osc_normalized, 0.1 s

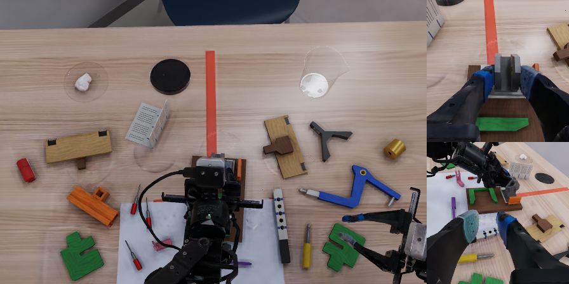R 217 -195 160, 36 91 -20, 93 -34 11, 18. L 346 -10 67, 86 -12 -49, -11 -99 6, 24. Camera 125 2 814, 33 -1 -94, -3 -100 0

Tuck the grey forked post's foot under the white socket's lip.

[0.000, 0.000, 0.000, 0.000, 0.000, 0.000, 0.62, 0.000, -0.003, 0.000, 0.011, -0.005, 0.003, 0.72]
